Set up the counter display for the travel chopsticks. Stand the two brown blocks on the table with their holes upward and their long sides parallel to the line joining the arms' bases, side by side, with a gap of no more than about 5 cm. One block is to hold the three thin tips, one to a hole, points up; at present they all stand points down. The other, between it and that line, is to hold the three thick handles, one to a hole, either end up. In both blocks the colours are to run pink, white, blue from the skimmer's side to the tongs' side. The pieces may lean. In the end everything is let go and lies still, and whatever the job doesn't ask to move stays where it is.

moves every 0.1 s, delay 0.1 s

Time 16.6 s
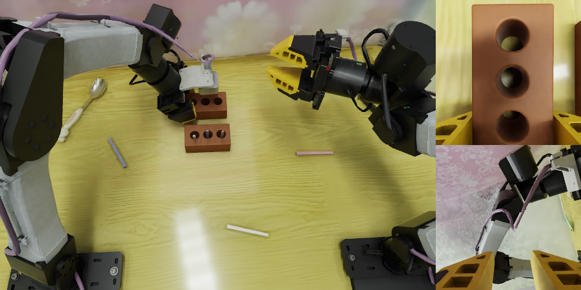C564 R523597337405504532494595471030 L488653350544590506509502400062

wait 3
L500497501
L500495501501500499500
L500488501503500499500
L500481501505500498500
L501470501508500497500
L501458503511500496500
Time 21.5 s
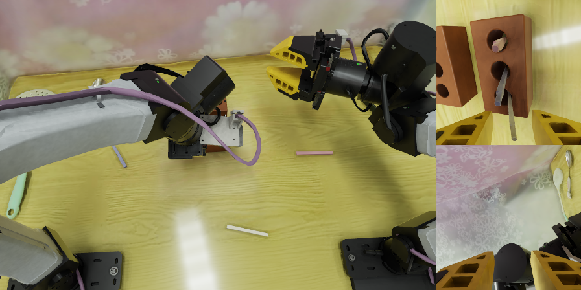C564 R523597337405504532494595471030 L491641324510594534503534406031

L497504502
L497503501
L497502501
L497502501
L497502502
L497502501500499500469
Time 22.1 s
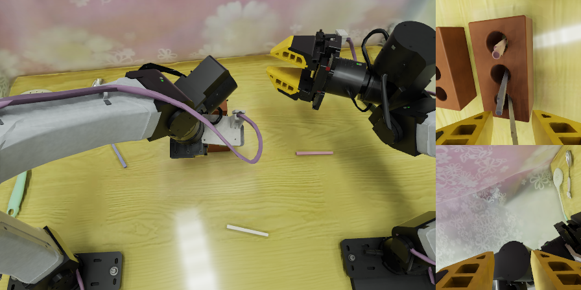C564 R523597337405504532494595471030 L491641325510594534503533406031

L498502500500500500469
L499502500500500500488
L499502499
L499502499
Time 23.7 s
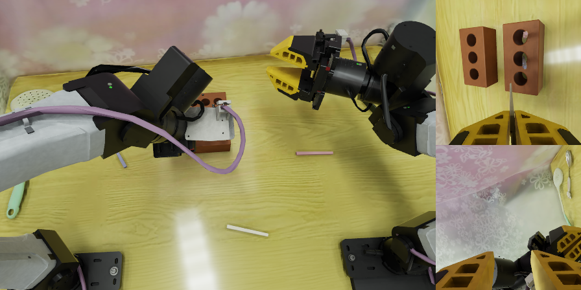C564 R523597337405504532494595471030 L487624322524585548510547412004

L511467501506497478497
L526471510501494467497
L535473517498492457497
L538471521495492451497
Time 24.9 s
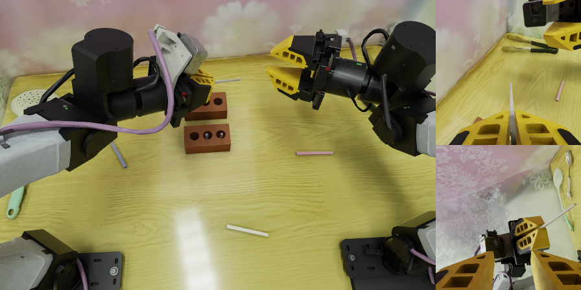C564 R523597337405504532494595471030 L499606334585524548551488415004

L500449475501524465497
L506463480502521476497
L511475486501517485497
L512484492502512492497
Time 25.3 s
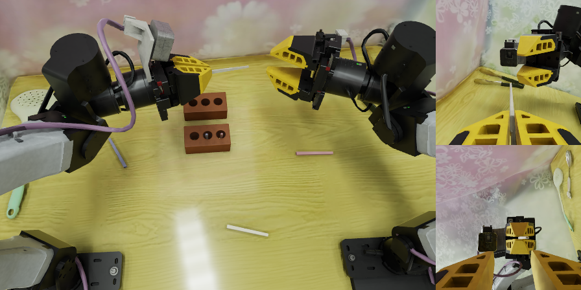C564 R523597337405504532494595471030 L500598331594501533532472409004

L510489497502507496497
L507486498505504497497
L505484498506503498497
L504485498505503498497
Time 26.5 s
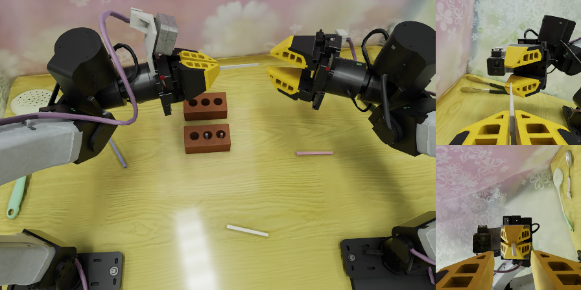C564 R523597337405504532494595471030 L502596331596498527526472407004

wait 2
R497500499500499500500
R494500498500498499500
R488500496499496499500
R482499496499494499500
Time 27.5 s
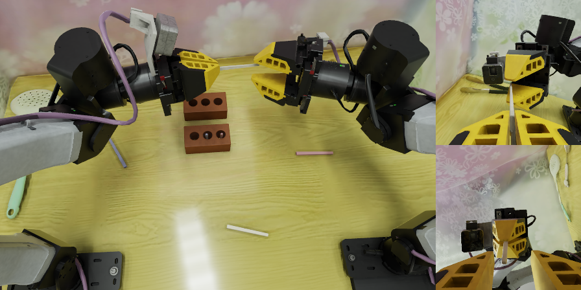C564 R514598334403506522499595468030 L502596331596498527525473407004

R486493502502496501500
R490495503
R494495502
R496494502
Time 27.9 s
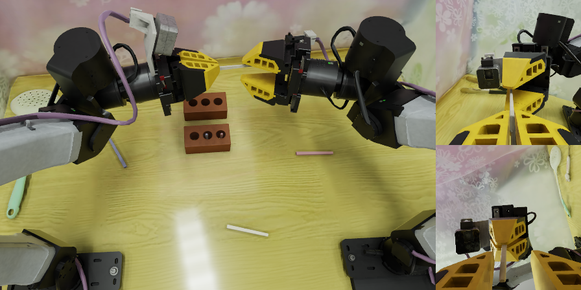C564 R511598333402506519500595468030 L502595331596498527525473407004

R497494503
R497494504
R497494504
R498494503
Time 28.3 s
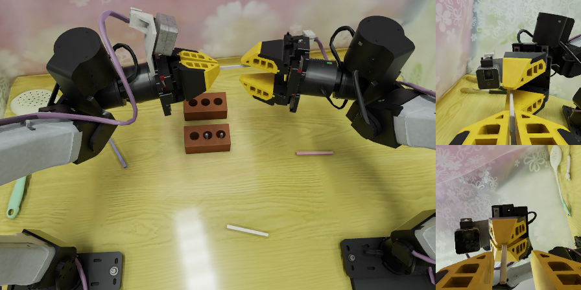C564 R511598334402506519499595468030 L502595331596498527525473407004

R499496501501500500470
R499498500501500500470
R500499500500500500489
hold
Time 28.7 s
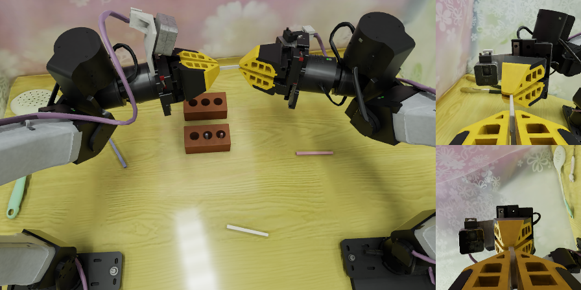C564 R510596334402505519499595469003 L502596331596498527526473407004

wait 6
L500500500500500499523
L500500500500500499523
L500500500500500500517
hold
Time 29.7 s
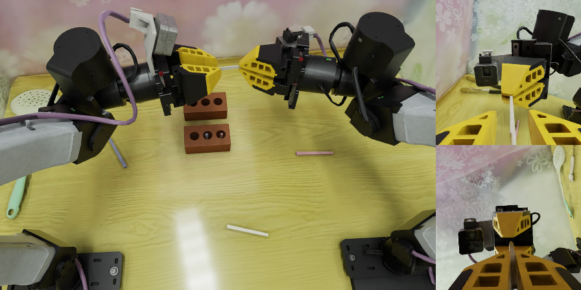C564 R510597334402505519499595469003 L502595331596498527525473407025

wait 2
R502500500 L494500499500498499500
R505500500501501500497 L488499498500496499500
R511501500501503500497 L472498494502491498500
R516501500501504500497 L458496492504487498500
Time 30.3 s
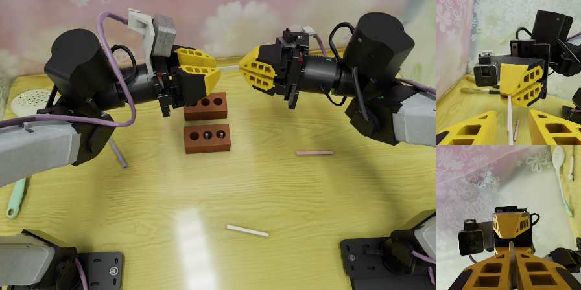C564 R511596334402505519499595469003 L500595330596497529527474407025

R518506505503506497497 L452492491498485494500
R515512511506507493497 L455489490492485489500
R503521522513506484497 L467489489479489481500
R493525531519505476497 L476489490469492475500
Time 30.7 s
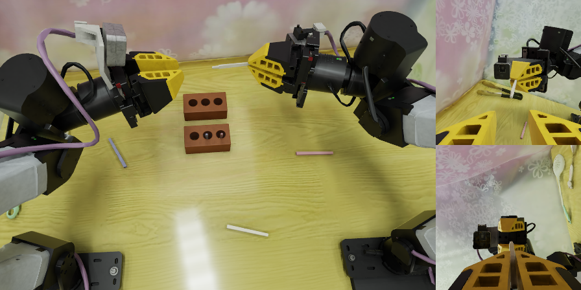C564 R514597336403508523502597475003 L485591325590490543538469413025

R484525540526501470497 L482487491463496470505
R480531541528499465497 L483486491461498467505
R480538533528494462497 L483487490461500465500
R482542526528491460497 L483488490462501464500
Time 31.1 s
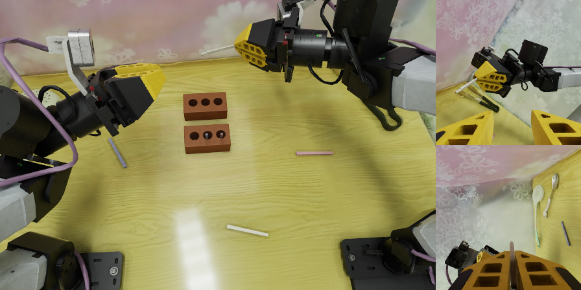C564 R507598349407526528528596505003 L482586320585481549525433430030

R486543520527487460497 L483488489463503463500
R489542515526484460497 L483488489465505462500
R493542510524480461497 L485491491470505466500
R496542505523477461497 L487494492474505471500
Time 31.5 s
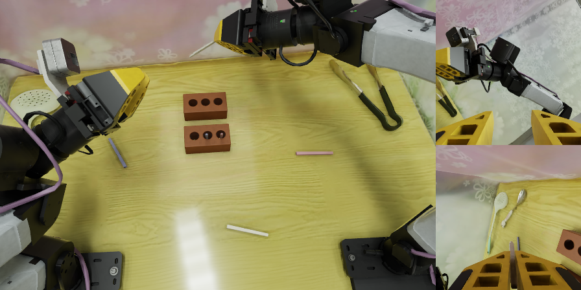C564 R499604356416548526554575537003 L477582315578469554496411455030

R499542500521474462497 L491497495483503481500
R502542496520472463497 L494500497491501489500
R505540491517469464497 L497504501494500495500
R508539488516467464497 L499507503495500497500
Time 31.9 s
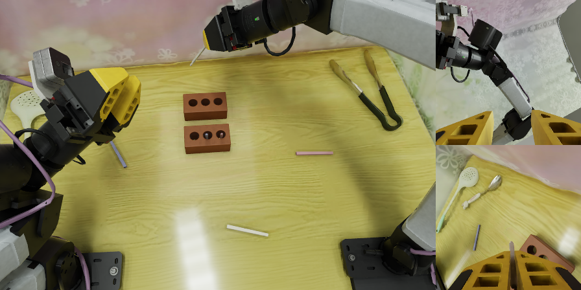C564 R495610357428567519559544568003 L476579312575463555481408465030

R511536485514465466497 L499507503496499498500
R514536482512464467497 L499507503497499499500
R514536484507468471497 L499507503497499499500
R512537487504473475497 L499506503
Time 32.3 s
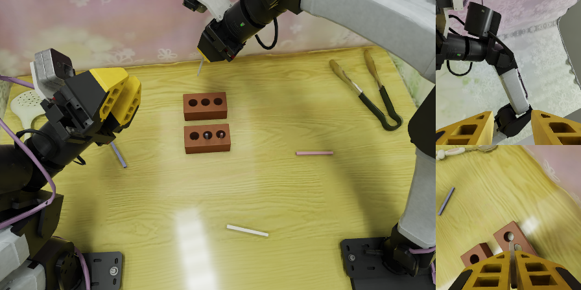C564 R494615354444582511540515591003 L476580312575463555480408466030

R509540492498483481497 L499505503
R506542495495492486497 L499503501
R505537497493497490497
R504531497494500493497
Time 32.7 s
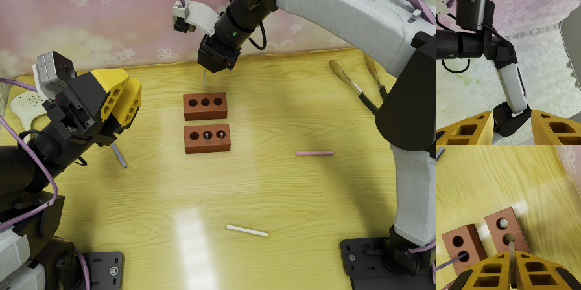C564 R494624354454589504528510595003 L476581313574464557480407468030

R504521498495500495497
R504515497496501496497
R503513497496501496497
R504513497496501496497
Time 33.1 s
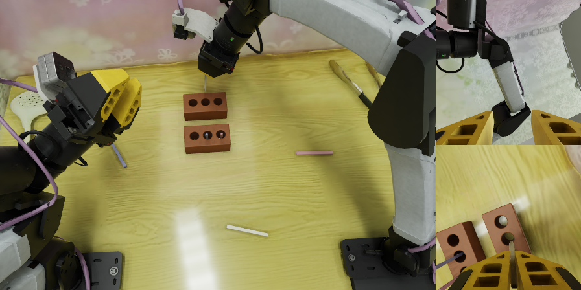C564 R494626354455589503528511595003 L476581313574464557480407468030

R504513497496501496497
R504514496496501496497
R504513497496501496497
R503509497497501498497
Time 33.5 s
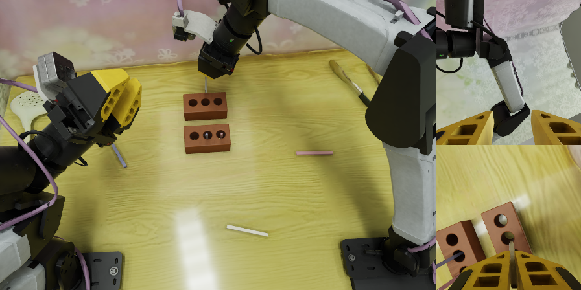C564 R495628353457590502528512595003 L476581313574464557480407468030

R502504498
hold
hold
R498501497499500500497
R496502495499499500497
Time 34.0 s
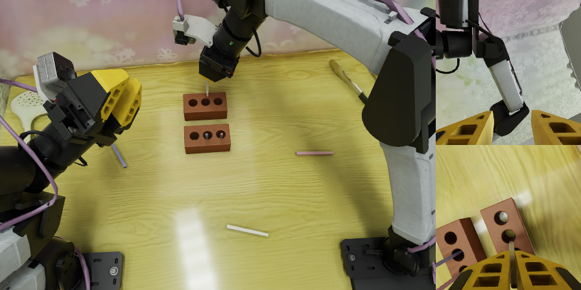C564 R495629353458591501529513595003 L476581313574464557480407468030

R496504495
R496505496
R498505498
R499505499
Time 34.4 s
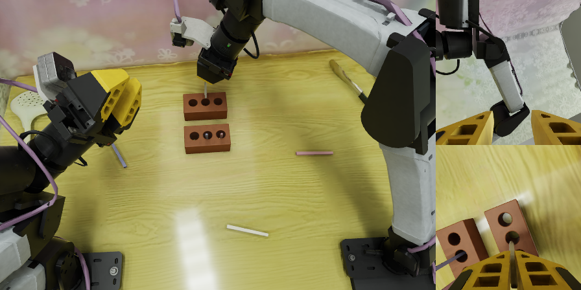C564 R494630352458591500528513595003 L476581313574464557480407468030

R499504500
R499504500
R499504500
R499504500
R498503500
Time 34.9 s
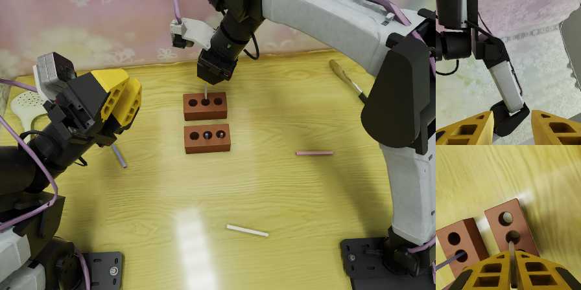C564 R494631352458591500528513595003 L476581313574464557480407468030

R498501501
hold
hold
hold
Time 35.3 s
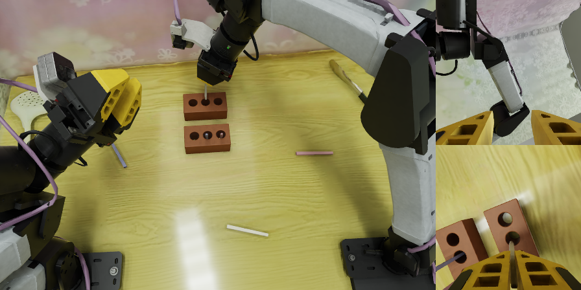C564 R494631352458591500528513595003 L476581313574464557480407468030

hold
hold
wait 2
R498501501500499499497
R497504501
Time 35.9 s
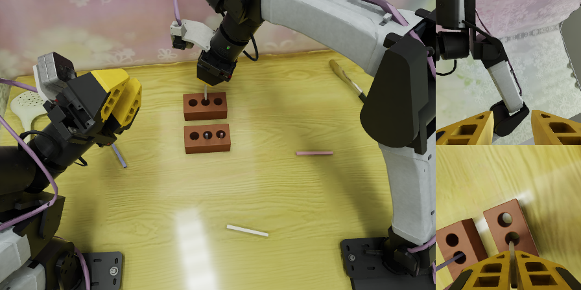C564 R494631352458591500528513595003 L476581313574464557480407468030

R497504501
R499505500499500499497
R500504501
R500504502499500499497
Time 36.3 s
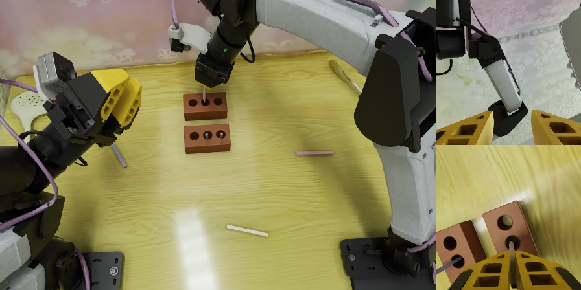C564 R493634352459591498528514595003 L476581313574464557480407468030

R500505502
R500506502499500499497
R500506501
R500506501499500499497
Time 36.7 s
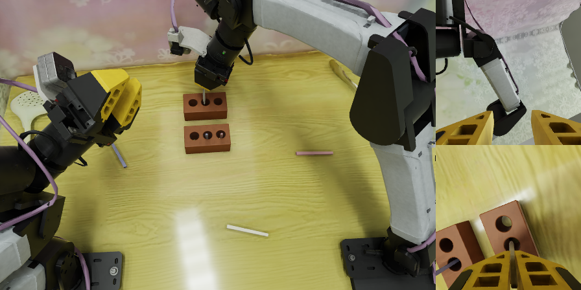C564 R493636352460592497528515595003 L476581313574464557480407468030

R500506501499500499497
R500506501499500499497
R500506501499500499497
R499506501499500499497
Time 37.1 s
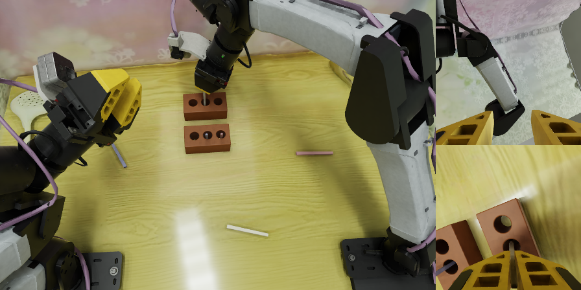C564 R493639352462592496528516595003 L476581313574464557480407468030

R499505501
R499505501499499499497
R499505501
R499504501
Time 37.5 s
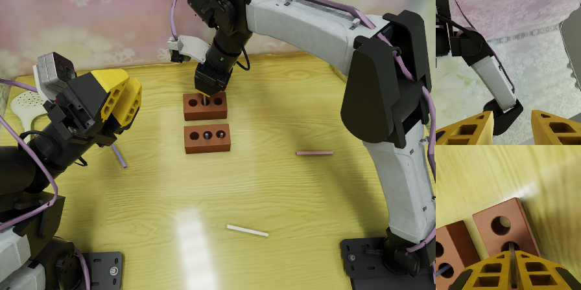C564 R493642352463593494528517594003 L476581313574464557480407468030

R500502500
hold
hold
hold
R500499500500500500531
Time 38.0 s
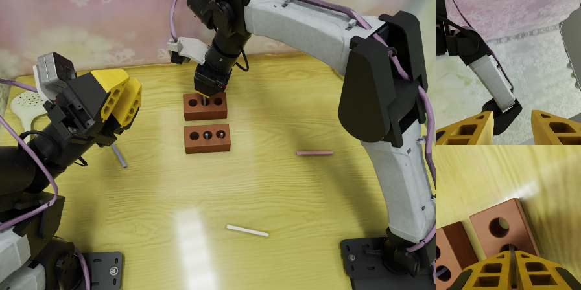C564 R493643352463593494529517594003 L476581313574464557480407468030

R500499500500500500531
R500499500500500500521
hold
hold
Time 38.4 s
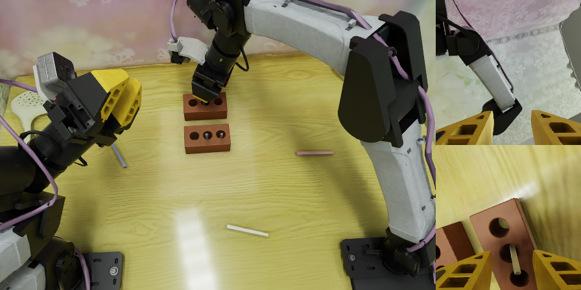C564 R493643352463593494529517594033 L476581313574464557480407468030

hold
R500495500
R500492500501500501500
R500481500503500502500
R501472498505499504500
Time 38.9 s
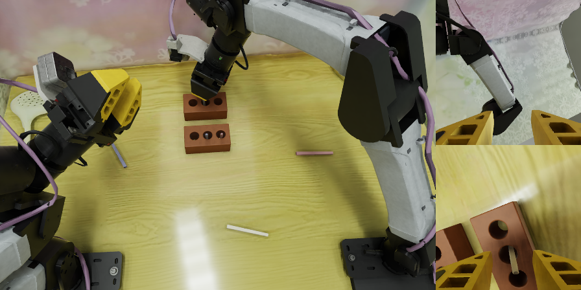C564 R492642353462592495528517594033 L476581313574464557480407468030

R502461491510497503500
R504450485516494502500
R509450470524489499500
R512456461530486495500
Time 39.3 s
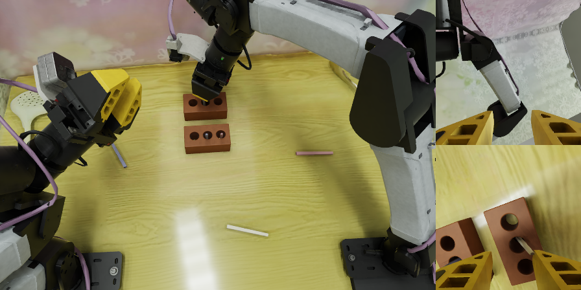C564 R493634347462592500523509597033 L476581313574464557480407468030

R521471454532484491500
R524481456532484490500
R525495468526488491500
R523503480520492492500
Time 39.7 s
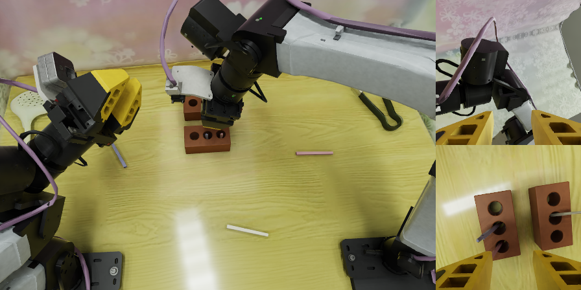C564 R500629326470594515501485599033 L476581313574464557480407468030

R515506495512497495500
R510508503507500496500
R506502507505501498500
R504500506504501499500
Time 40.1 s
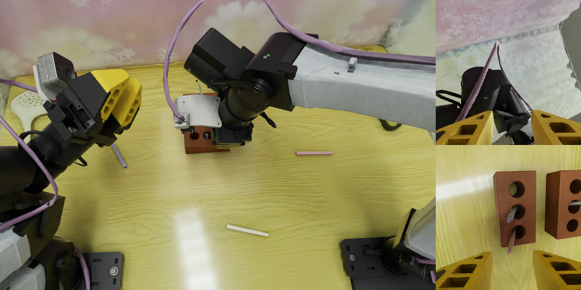C564 R502632323473594519496479598033 L476581313574464557480407468030

R505500505503501499500
R505500505503501499500
R505500505503501499500
R505500505503501499500
R505500504503501499500
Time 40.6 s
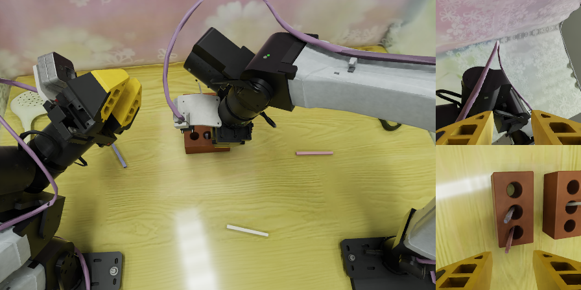C564 R503633323474594521496477597033 L476581313574464557480407468030

R504500503
R502498502
R501496502
R500496501
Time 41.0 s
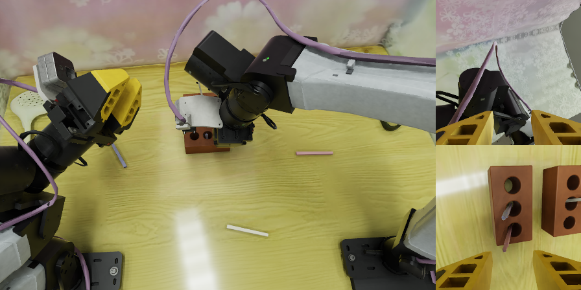C564 R503633324475594522496476597033 L476581313574464557480407468030

R500496500
R500496500
R500497500
R501498500
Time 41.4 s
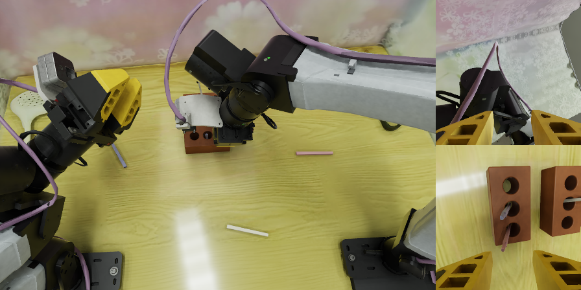C564 R503633324475594523496476597033 L476581313574464557480407468030

hold
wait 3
R500502499
R500504498499500499500
R500509498498500498500
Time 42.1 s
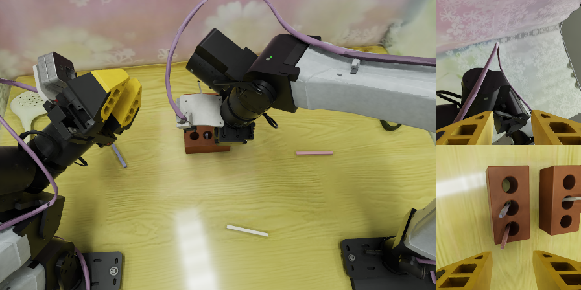C564 R504633324475594523496476597033 L476581313574464557480407468030

R499513498497500497500
R499519499497500495500
R500526501496500494500
R500530503495501493500
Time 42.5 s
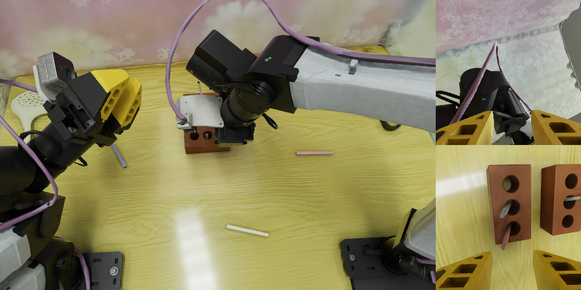C564 R504635324477595522496477597033 L476581313574464557480407468030

R499530504495501493500
R499523505496501495500
R497517505497501496500
R495509504
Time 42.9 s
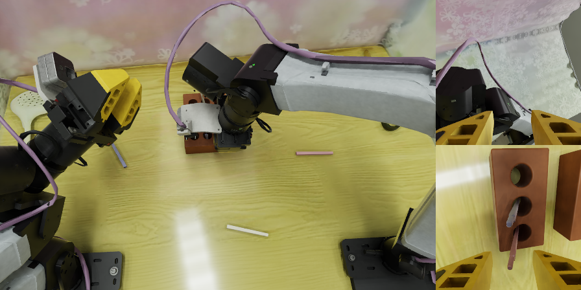C564 R505642325483597518496481598033 L476581313574464557480407468030

R495506503
R496506502
R497506501
R497506501
R497506501
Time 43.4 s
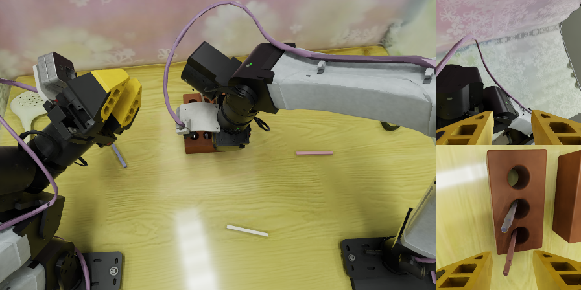C564 R504642325482597518496481598033 L476581313574464557480407468030

R498506500499500499467
R500504499499500499467
R501501499500500500487
R502502497
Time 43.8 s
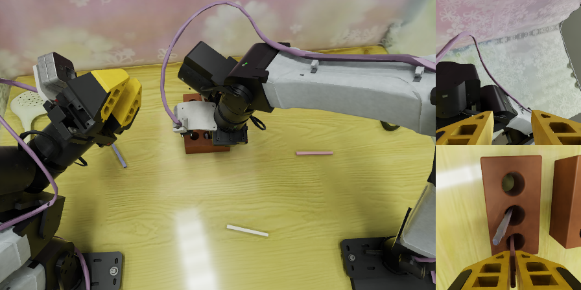C564 R503643326483597519496480598004 L476581313574464557480407468030

R501502497
R502503497
R502500496
R502497496
R503490494501499502497
R503482494502499504497
R505473492503499506497
R503465493505499508497
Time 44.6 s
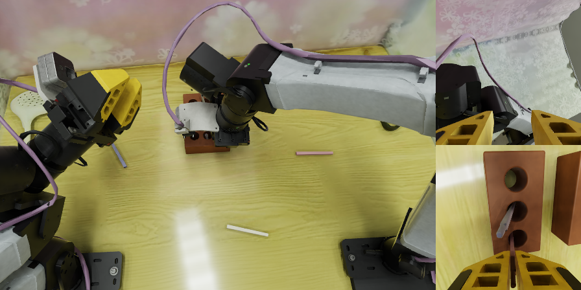C564 R505641325483597519496480598004 L476581313574464557480407468030

R502458494506499510497
R502456494507499511497
R502455494507499512497
R503454494507499513497
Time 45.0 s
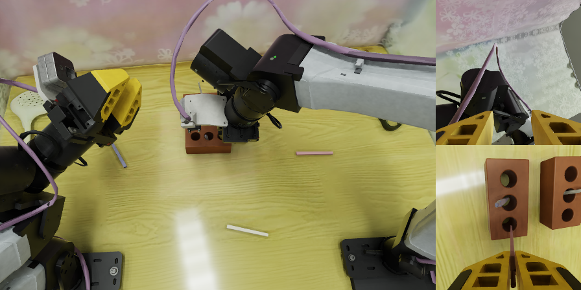C564 R506630324474593524498474597004 L476581313574464557480407468030

R496455496505501519497
R490456498503502525497
R481457503499504536497 L502501501
R475456508496505545497 L503502501499501500500
